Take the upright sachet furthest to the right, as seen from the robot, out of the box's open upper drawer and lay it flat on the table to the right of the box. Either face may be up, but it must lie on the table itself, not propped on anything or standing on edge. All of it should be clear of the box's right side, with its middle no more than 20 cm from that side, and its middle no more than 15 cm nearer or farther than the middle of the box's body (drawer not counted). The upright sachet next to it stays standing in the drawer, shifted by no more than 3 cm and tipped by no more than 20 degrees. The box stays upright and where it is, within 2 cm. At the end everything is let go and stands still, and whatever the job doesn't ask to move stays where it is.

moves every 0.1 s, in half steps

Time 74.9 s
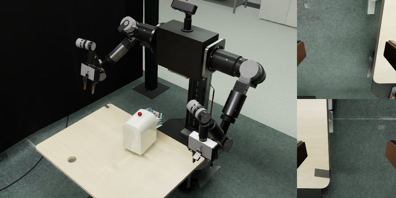C534 R398792703486597479424503565074e410793760 L562793537505600502426502567075e594784570

L485492513500500503495
L471482528
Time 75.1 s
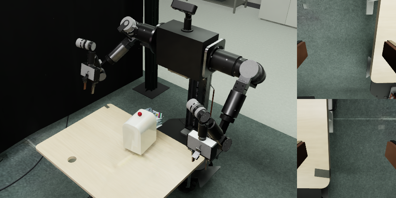C534 R398792703486597479424503565074e410793760 L560791539504600502426502567071e592783571

L449468548501498507490
L429458562501498510491
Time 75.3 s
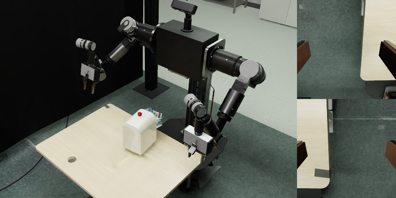C534 R398792703486597479424503565074e410793760 L556789543502600503425500567066e588783573

L417452573501498513487
L416448577501498513490
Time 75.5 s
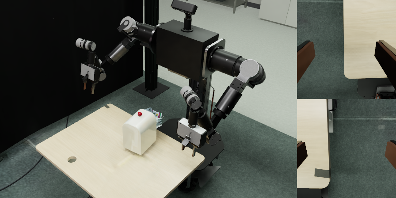C534 R398792703486597479424503565074e410793760 L545782553497600503425496566056e577779580

L416448580501498513487
L416448577499498511490
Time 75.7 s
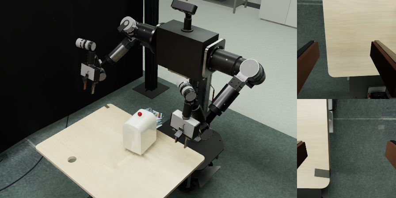C534 R398792703486597479424503565074e410793760 L538778560493600503424493565049e570777584

L416448577499500511487e442466537
L417448578501498513489e450466534
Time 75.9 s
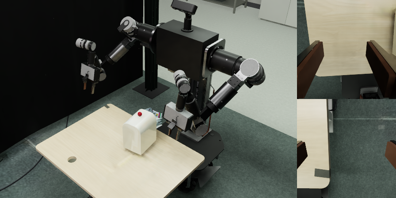C534 R398792703486597479424503565074e410793760 L526771570488599503424489564039e563772590

L420454581501498513487
L421458589501500510490
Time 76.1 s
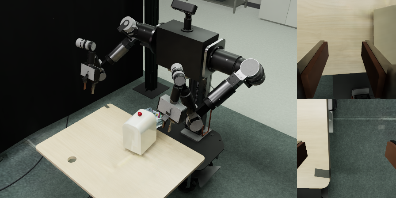C534 R398792703486597479424503565074e410793760 L518767579484599503424486563030e557769595

L427468596501498510489
L435476602499498508492
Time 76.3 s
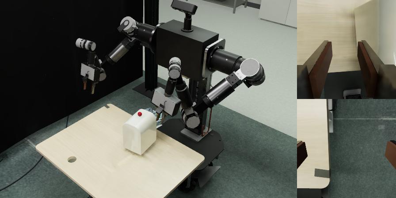C534 R398792703486597479424503565074e410793760 L511764587481598503424483562024e555767598

L448492607498500507492
L455504612498500507494
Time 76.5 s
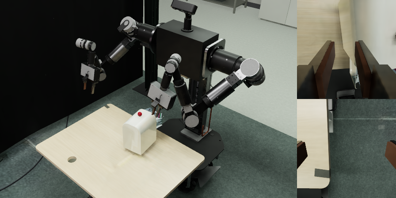C534 R398792703486597479424503565074e410793760 L504763602477597502424481562018e554766598

L467518614e499502498
L476528615497500503500e500502500
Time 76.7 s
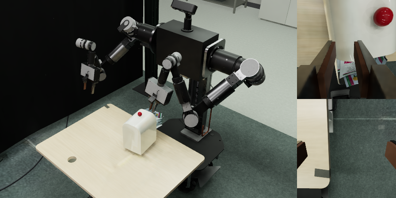C534 R398792703486597479424503565074e410793760 L501765615476597502424480562017e554767599

L485536610
L492540609497498500500
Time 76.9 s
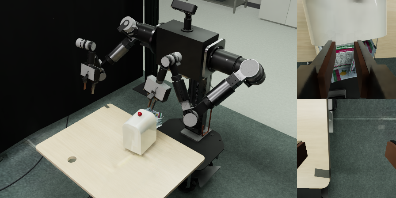C534 R398792703486597479424503565074e410793760 L499768623475597501424480562017e553767600

L494536593e495496504
L497530575e496492498
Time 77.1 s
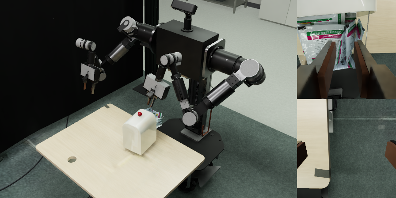C534 R398792703486597479424503565074e410793760 L498773636475597500423480561017e553767601

L497520548
L498514534498500501500
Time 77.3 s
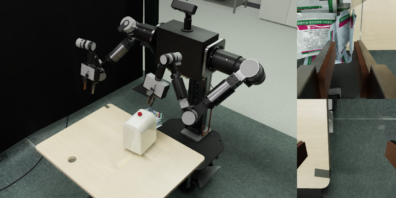C534 R398792703486597479424503565074e410793760 L498775641475597500423480561017e552767601

L499506517
hold
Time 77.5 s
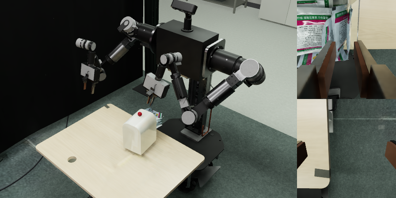C534 R398792703486597479424503565074e410793760 L498775642475597500423480561017e552767602

hold
hold
L493514504
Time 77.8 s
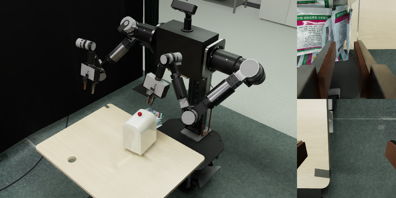C534 R398792703486597479424503565074e410793760 L498776642475597500423480561017e552767602

L487530506500502500500
L487538503
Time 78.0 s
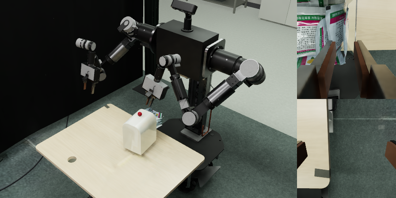C534 R398792703486597479424503565074e410793760 L496779643474597500424480562017e553768601

L487540501e513508481
L490536501e512516495
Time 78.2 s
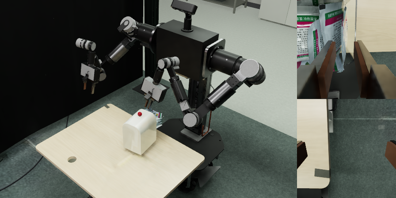C534 R398792703486597479424503565074e410793760 L495783643474597500424480562017e555770600

L493532498
L493528501
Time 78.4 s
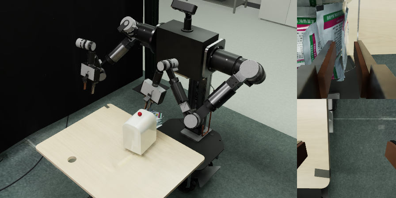C534 R398792703486597479424503565074e410793760 L494786643474597500424480562017e556772601

L493524501
L498512501500502500483
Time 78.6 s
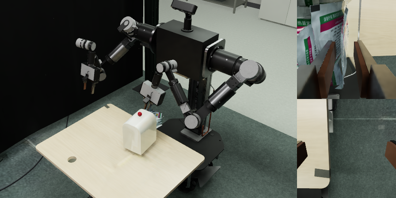C534 R398792703486597479424503565074e410793760 L493788643475597500424480562010e557774602

L501504502500502500483
hold
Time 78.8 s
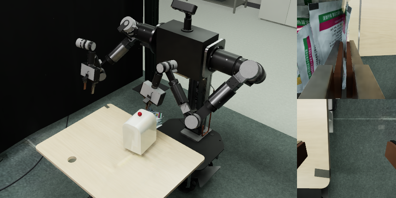C534 R398792703486597479424503565074e410793760 L493789643474597500424480562003e557775603

hold
hold
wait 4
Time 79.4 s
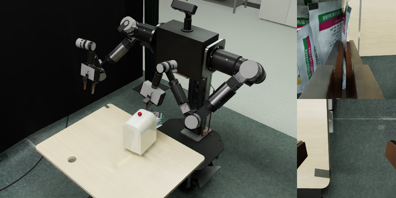C534 R398792703486597479424503565074e410793760 L493789643474597500424480562002e557775603

L504482499
L510464499
